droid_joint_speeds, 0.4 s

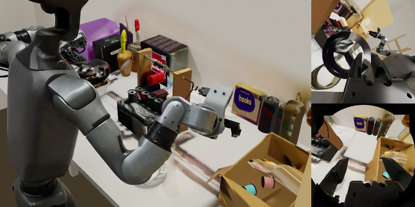R joints -31 -45 -29 -22 -9 77 79, 310 -262 193, 72 36 -60, 42 -91 -4, 82. L joints 29 76 43 -8 -92 58 -68, 178 195 215, 36 -92 -13, -49 -31 82, 18. Camera -225 -757 708, 48 69 -53, 82 -57 0

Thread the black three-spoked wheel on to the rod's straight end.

[0.00, 0.00, 0.00, 0.00, 0.00, 0.00, 0.00, 0.00, -0.26, 0.03, -0.13, 0.25, 0.01, 0.13, -0.08, 1.00]
